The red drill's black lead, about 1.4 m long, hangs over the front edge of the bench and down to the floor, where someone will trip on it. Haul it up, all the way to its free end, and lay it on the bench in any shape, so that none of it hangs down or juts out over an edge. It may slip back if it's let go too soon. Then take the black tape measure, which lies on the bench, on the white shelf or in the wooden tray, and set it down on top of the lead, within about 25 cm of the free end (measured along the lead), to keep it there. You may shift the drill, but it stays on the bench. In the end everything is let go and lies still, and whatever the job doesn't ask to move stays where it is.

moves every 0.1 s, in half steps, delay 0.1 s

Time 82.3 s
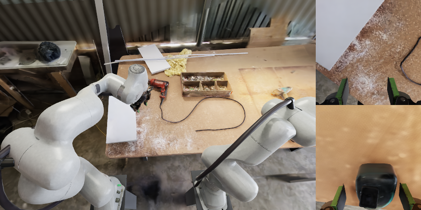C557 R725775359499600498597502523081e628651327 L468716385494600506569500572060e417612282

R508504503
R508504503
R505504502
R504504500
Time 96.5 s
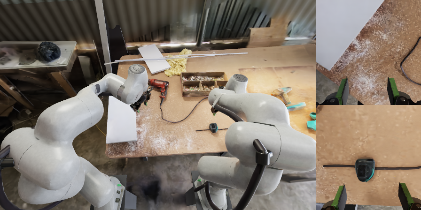C557 R595740388500600501599500515079e572612289 L468716385494600506569500572060e417612282

R499494492
R498494494
R499494496
R499494498
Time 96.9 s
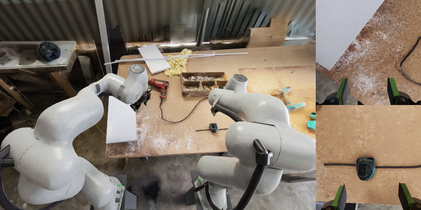C557 R595740387500600499599500515079e572612288 L468716385494600506569500572060e417612282

R501494497
R501494497
R499496498
hold
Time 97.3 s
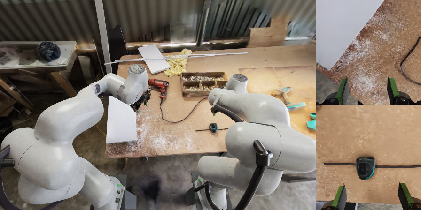C557 R595739387500600500599500515079e572612288 L468716385494600506569500572060e417612282

hold
hold
hold
hold
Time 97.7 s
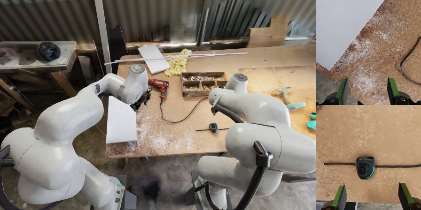C557 R595739387500600500599500515079e571612288 L468716385494600506569500572060e417612282

hold
hold
hold
hold
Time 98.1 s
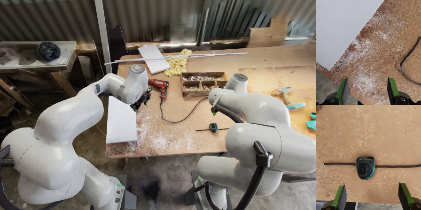C557 R595739387500600500599500515079e571612288 L468716385494600506569500572060e417612282

hold
hold
hold
hold
